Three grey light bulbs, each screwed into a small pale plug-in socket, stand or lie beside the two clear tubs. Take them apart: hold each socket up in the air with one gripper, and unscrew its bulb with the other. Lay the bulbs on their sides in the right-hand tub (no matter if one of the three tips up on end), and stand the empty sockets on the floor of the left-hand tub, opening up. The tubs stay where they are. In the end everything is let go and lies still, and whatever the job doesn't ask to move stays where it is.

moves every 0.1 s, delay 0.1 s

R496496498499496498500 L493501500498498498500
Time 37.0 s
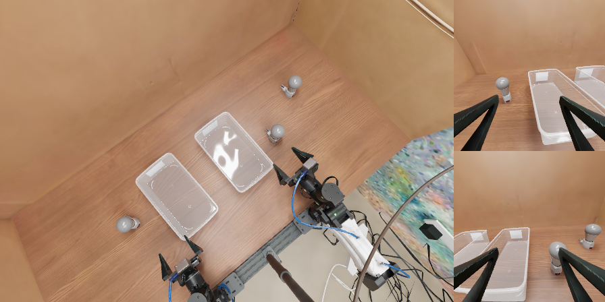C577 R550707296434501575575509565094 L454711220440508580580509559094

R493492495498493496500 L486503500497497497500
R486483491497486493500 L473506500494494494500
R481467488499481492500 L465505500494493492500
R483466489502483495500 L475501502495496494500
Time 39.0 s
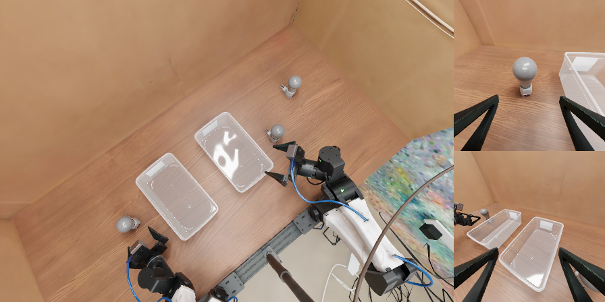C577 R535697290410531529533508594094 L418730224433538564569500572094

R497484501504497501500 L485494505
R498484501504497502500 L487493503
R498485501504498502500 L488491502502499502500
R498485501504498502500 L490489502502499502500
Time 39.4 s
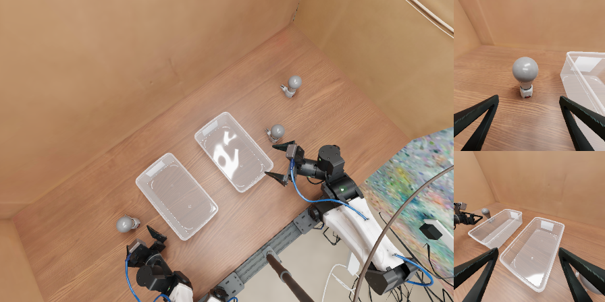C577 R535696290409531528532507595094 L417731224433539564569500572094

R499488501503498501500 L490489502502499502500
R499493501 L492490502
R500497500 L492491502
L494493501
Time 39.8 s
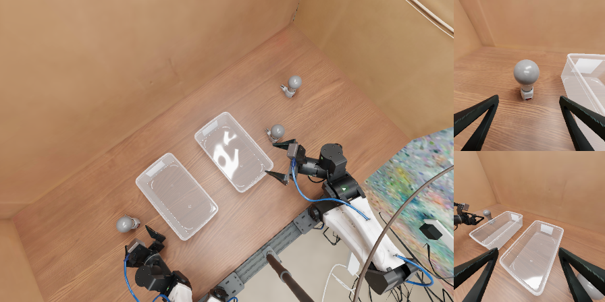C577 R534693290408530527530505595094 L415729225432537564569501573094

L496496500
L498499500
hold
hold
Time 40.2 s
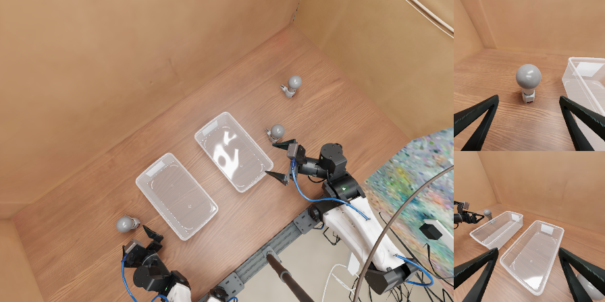C577 R534693290408530527530505595094 L414729225432536563568500573094

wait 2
L494502506
L487503512
L481504517
L480503518
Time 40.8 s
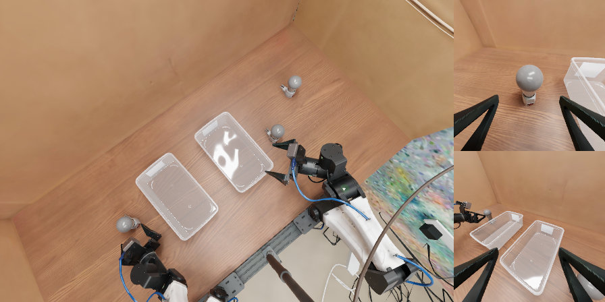C577 R534693290408530527530505595094 L410730227432537563568499573094

L482503516
L487502515
L491501513
L493501512
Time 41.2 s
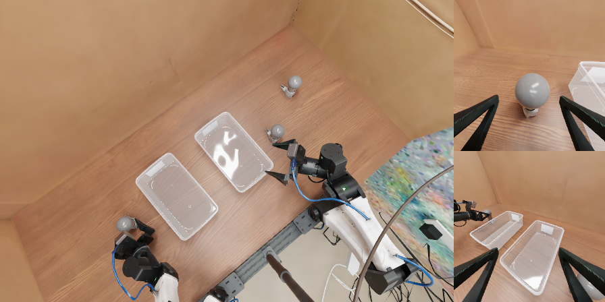C577 R534693290408530527530505595094 L404732232433537564568499573094

L494501510
L494501509
L495501508
L495501508
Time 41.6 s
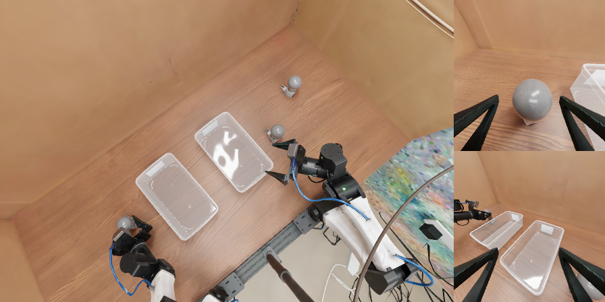C577 R534693290408530527530505595094 L401732234433537564568499573094

L497501507
L498500507
L500499505
L500499504
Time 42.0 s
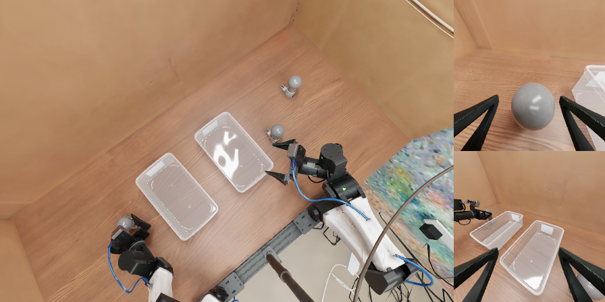C577 R534693290408530527530505595094 L400733235433537564568499573094

L501500504
L501500504
L501500503
L501500502
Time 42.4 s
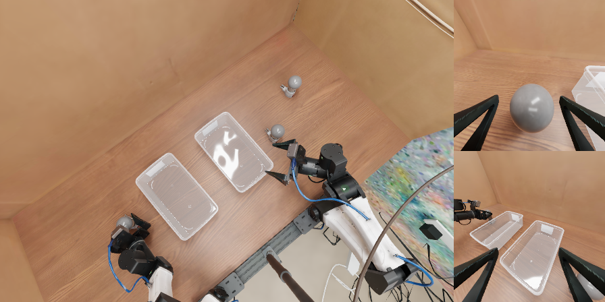C577 R534693290408530527530505595094 L401733236432537564568499573094

hold
hold
hold
hold
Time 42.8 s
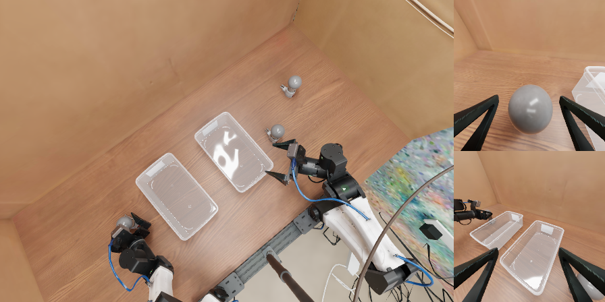C577 R534693290408530527530505595094 L400732236432536563568500573094

hold
L501500500500500500460
L501500500500500500460
L500500500500500500460
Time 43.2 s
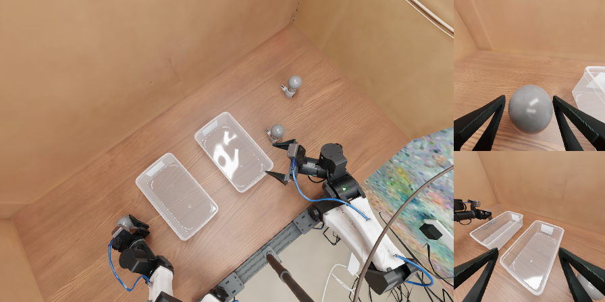C577 R534693290408530527530505595094 L401732236432536563568500573058

L500501500500500500460
L500501500500500500460
L500501500500500500460
L501501500500500500460
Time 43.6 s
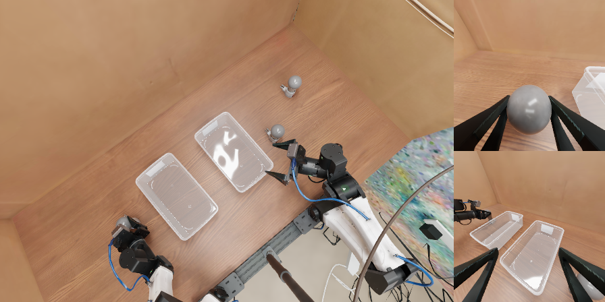C577 R534693290408530527530505595094 L400732236432536563568500573058

R498499501499498500500 L501491500
R496498502499495499500 L501481500
R493497502498492498500 L505466502502504500490
R490498501498488497500 L509453506505508501490
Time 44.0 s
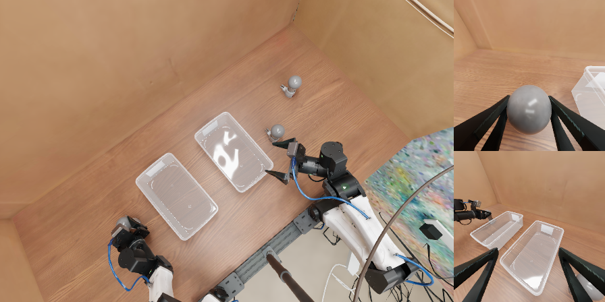C577 R534692291408532525528506596094 L402732235433541562568499573058

R490497500499488498500 L507445509507509504490
R490496500500487499500 L510439513510513505490
R490496499500486500500 L516440515511517503490
R490496499500486500500 L519445514511518502490
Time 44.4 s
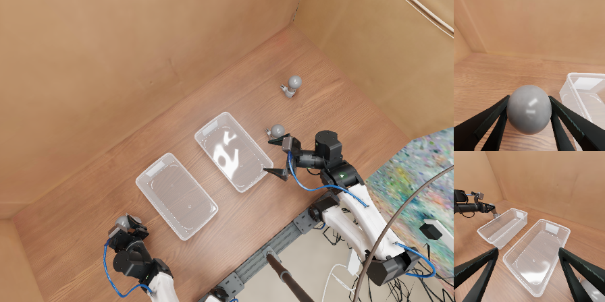C577 R531691293408536512517510598094 L406719239443538572577494564058

R489497498500485500500 L521444514512519503490
R488498498500485500500 L525444514512520502490
R488496498502486502500 L525448512511519502490
R487497497501485502500 L529450513512520502490
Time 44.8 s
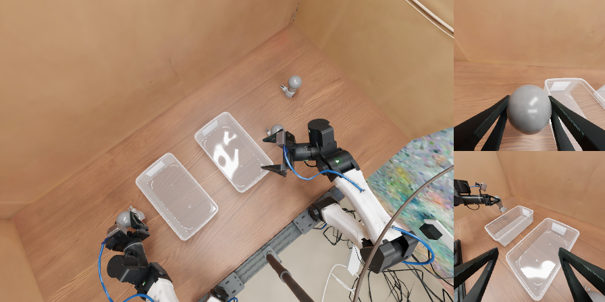C577 R528692294408539502508513599094 L412709243455533583585488551058

R485499496499484501500 L534452514512521501490
R486499497500485502500 L532459512511519500490
R484499495501484503500 L537462514511520500490
R482500493500484503500 L541465516510521499490
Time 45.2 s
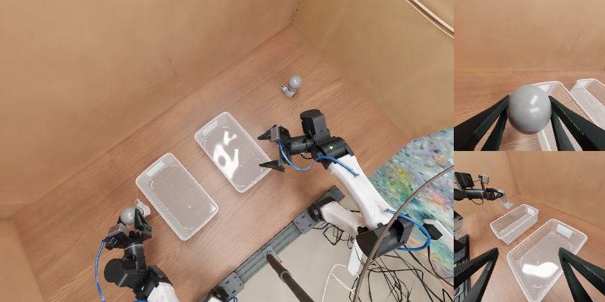C577 R524692295409540489495517598094 L421701247472526592592481533058

R483500494500485503500 L539468515509520499490
R483502493499485502500 L542471516509521499490
R481502493499484503500 L545474517509521499490
R482502494500485503500 L542476515509520499490
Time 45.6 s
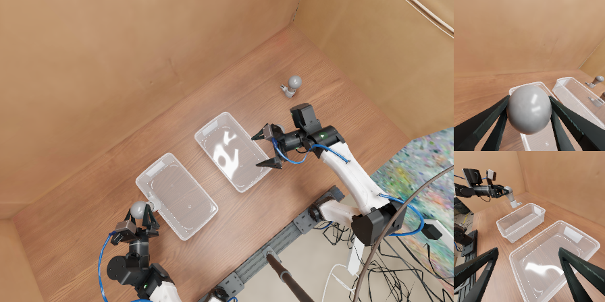C577 R520693295412541476483520596094 L433697253491520597596476514058

R482504493500485504492 L543480514508520498490
R480504492499485504492 L545485514508521497490
R481503492499486504495 L543490513506520497490
R481505492498486504494 L544498512504520495490
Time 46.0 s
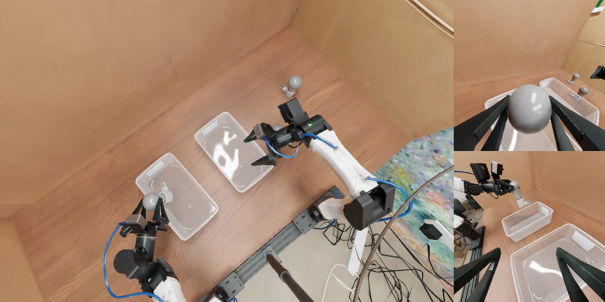C577 R516695294415541466473523594087 L443692259507512599597476496058

R480505491498485504495 L545504513503521493490
R480506491499486504500 L541506511502519493490
R479507490499486505494 L542509510501520492490
R479507489498486505494 L544508511501521493490
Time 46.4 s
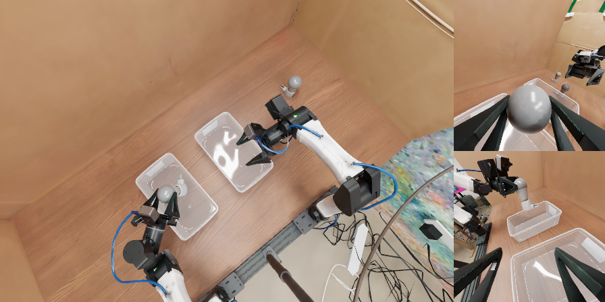C577 R511696293420540455462525589080 L454691264526507596594474477058

R481507490498487504500 L540508509500519493490
R480509490498487504500 L540507509500520493490
R479509489498487505500 L539504510500520494490
R479509488497487505500 L537503510500519494490
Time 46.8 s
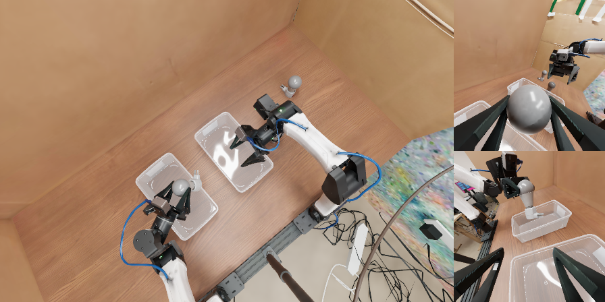C577 R505699291427539444451527583077 L467694269544503590586470458058

R482509489497489505500 L531498510501517496490
R484508490498490505500 L524492510502514497490
R486506491498492505500 L521492509501512498490
R487506491498493505500 L517493507501510498490
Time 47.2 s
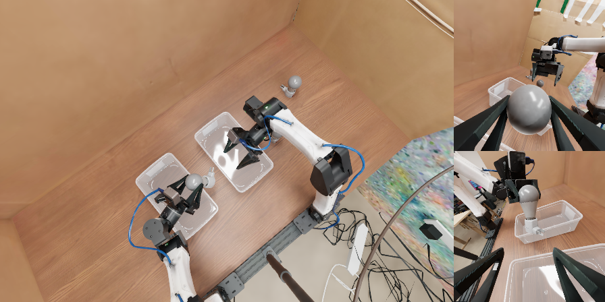C577 R501701289432537437443528577077 L476694273557500582578468446058

R489506492497494504500 L514493505502509499490
R490505492497495503500 L511494504501508499490
R490505493497496503500 L510495503501507499490
R491505493497496502500 L509494503501506500490
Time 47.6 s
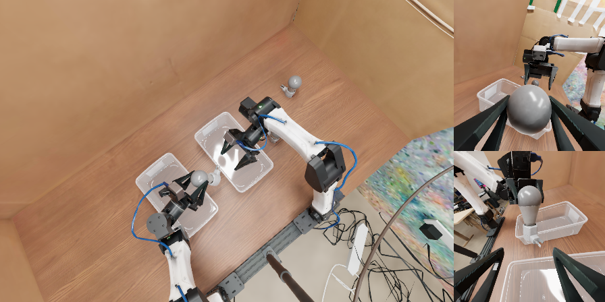C577 R500702288434537434440527575077 L479694276562498578574467441058

R491505492496496502500 L509495503501506500490
R491506492496496502500 L509494504502506500490
R492505493496497502500 L507496502501505500490
R493504494497498502500 L504496501500503500490
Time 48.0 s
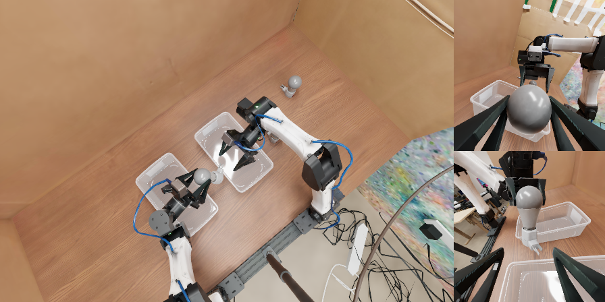C577 R499703287436536432438528573077 L482694277565497576571467437058

R494503495497498502500 L502495499
R494503494496498501500 L502495499
R494504494496499501500 L502495499
R495504495497499501500 L502495499
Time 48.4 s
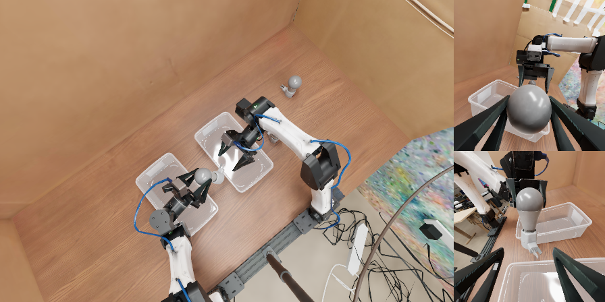C577 R498703287437535431437528572077 L482694277566498575571467437058

R498502497 L502495499
R500503499 L501496499
R500503500 L501496499
R500503500 L501497499
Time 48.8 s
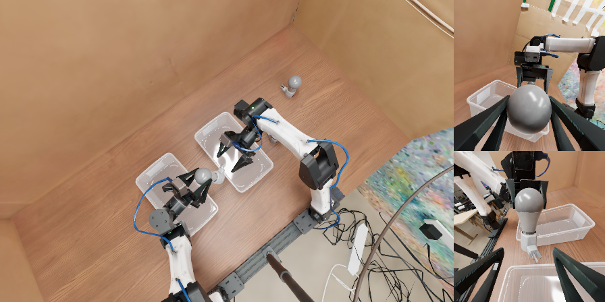C577 R497703286437533430436529571077 L482693277567498574570467436058

R501502499 L500497499
R501502499 L500497499
R501502499 L500498500
R501501499 L500497500
L500498500
L500498500
L500498500
hold
L500498500
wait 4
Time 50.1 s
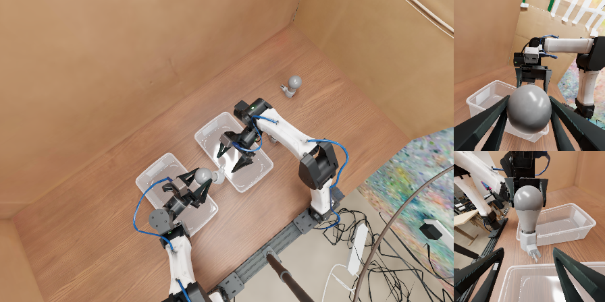C577 R497703286437533430436529571077 L482693277567498574570467436058

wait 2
R495504494499497499500
R489508488498495499500
R484511483498494499500
R483509484498495499500
